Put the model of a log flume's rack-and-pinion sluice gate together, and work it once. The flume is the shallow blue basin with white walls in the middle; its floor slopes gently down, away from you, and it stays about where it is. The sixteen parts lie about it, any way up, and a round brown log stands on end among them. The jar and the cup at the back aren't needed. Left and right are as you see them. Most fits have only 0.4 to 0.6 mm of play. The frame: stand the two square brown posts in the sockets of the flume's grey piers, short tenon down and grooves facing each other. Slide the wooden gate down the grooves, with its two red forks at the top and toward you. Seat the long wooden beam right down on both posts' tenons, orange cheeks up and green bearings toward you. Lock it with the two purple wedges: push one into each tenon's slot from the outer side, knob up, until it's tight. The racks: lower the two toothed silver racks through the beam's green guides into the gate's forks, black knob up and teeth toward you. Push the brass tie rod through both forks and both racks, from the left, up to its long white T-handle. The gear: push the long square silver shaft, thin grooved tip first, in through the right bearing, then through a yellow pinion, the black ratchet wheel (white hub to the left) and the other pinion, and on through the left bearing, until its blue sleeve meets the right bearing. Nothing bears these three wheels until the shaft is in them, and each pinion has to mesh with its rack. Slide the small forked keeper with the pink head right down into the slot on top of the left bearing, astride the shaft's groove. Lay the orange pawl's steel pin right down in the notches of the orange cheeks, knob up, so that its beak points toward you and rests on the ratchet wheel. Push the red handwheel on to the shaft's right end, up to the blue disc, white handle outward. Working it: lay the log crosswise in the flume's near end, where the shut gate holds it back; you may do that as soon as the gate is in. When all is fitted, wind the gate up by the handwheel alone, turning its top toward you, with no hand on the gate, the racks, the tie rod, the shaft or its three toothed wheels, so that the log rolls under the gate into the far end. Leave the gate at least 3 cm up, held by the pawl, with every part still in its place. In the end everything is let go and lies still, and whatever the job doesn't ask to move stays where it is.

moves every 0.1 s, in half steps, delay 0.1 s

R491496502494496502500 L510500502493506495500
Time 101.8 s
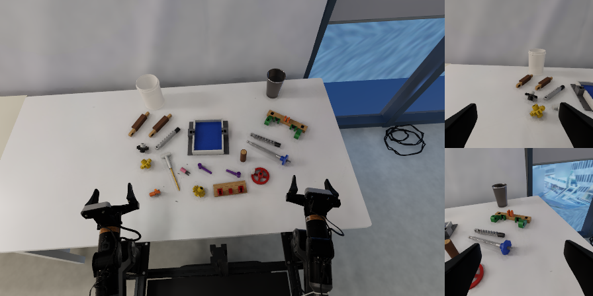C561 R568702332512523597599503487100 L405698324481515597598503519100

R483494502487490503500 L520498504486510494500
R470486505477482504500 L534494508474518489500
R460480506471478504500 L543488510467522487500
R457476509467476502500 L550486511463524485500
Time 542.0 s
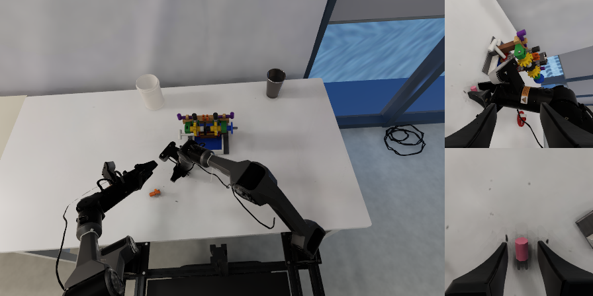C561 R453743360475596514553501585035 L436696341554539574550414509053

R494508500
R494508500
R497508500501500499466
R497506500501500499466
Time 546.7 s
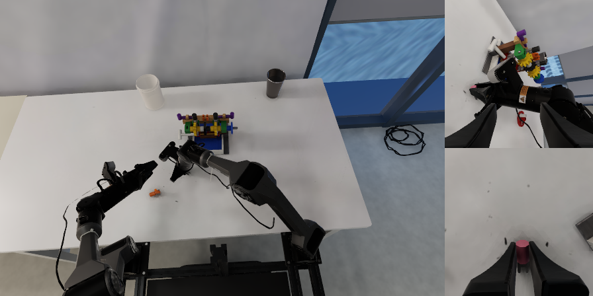C561 R452744360475596515553500585014 L436696341554539574550414509053

R500504497
R501504499
R501504499
R501504499
R501504499
hold
R501502499499498499514
R501502499499498499507
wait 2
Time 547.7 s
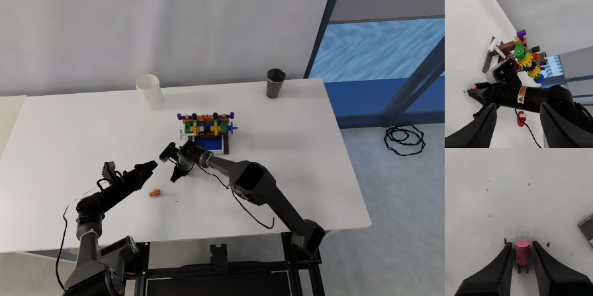C561 R452746360476596515553500585021 L436696341554539574550414509053

R499492501
R499492501
R497492500
R501474499
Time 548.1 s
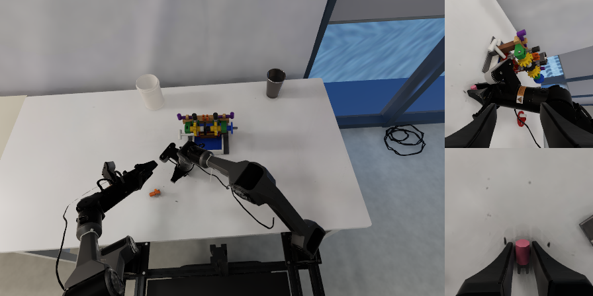C561 R452746360476596515553500585021 L436696341554539574550414509053

R507456496501502501500
R509446495
R509444495
R510464496
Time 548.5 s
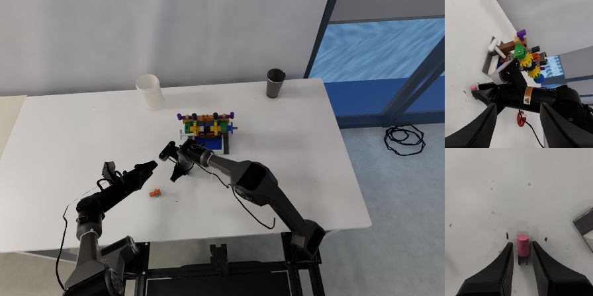C561 R453739360475596515552500585021 L436696341554539574550414509053

R509482498
R506494498
R506496498
R504496499
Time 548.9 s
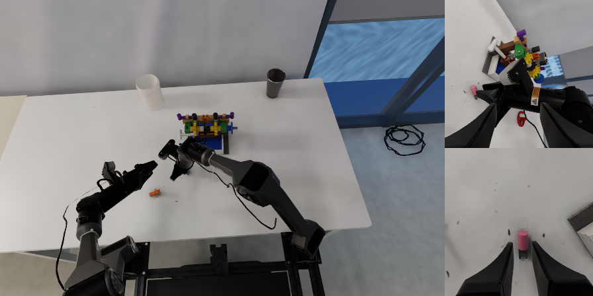C561 R453738359475596515552500585021 L436696341554539574550414509053

R504494499
R501494499
R501494501
hold
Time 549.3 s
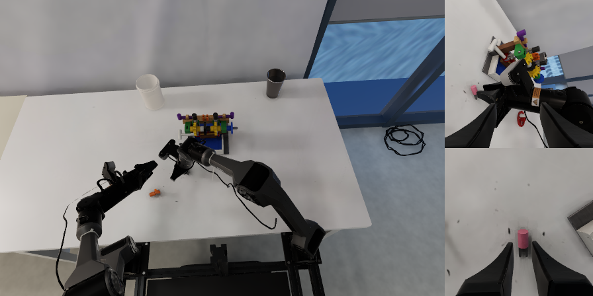C561 R454737359475596515553500585021 L436696341554539574550414509053

hold
hold
R505476503504502504500
R508452506509502508500
R524450506521504521500
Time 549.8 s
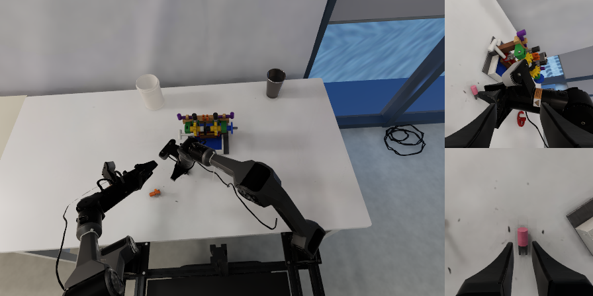C561 R455736359476596515553500585021 L436696341554539574550414509053

R535458509532506533500
R544480507537506542506
R545492505538506546506
R535502503537504548508
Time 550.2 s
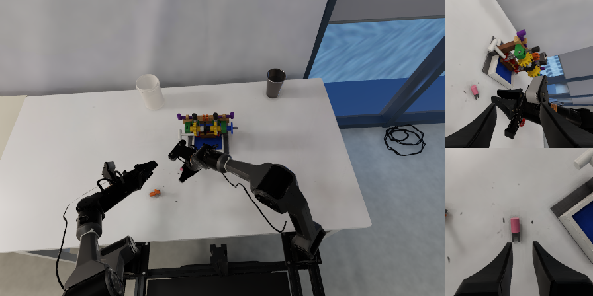C561 R462731357462588530555496583024 L436696341554539574550414509053

R524508500535502549505
R506512498533498549500
R495516494530494551500
R484512488525492552500
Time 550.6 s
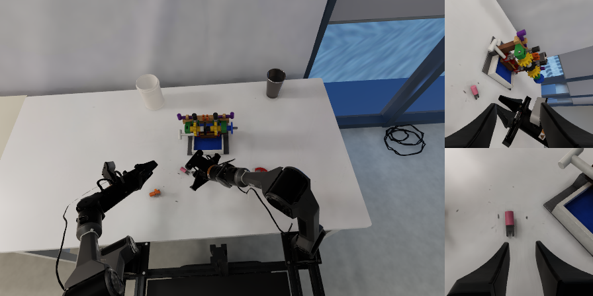C561 R467734355443570544557495582030 L436696341554539574550414509053

R478514482520490552500
R472518496512494535500
R467520511507496520500
R474514515502500509500
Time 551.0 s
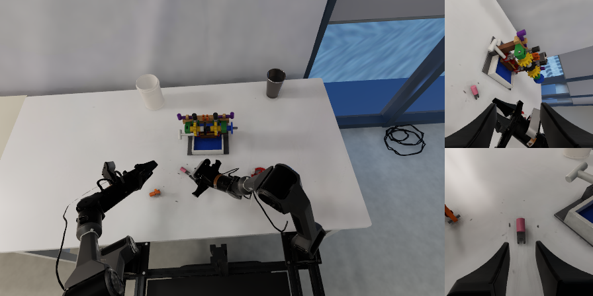C561 R463737353427550546554500584030 L436696341554539574550414509053

R482506510
R490500506
R494502505
R494502505
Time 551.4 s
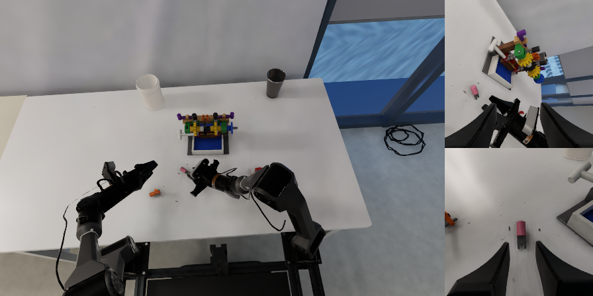C561 R462738354427549547554501584030 L436696341554539574550414509053

R494502505
R496500504
R496500504
R497500503
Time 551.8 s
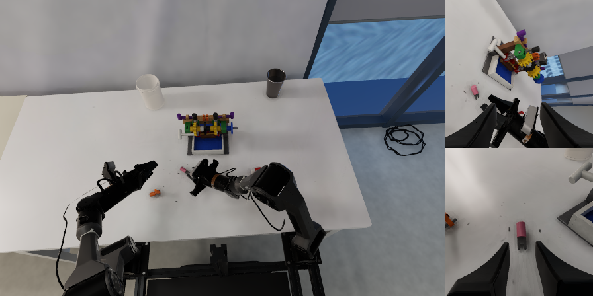C561 R461738355426548547554501584030 L436696341554539574550414509053

hold
hold
hold
R488506508
R475514517501500501500
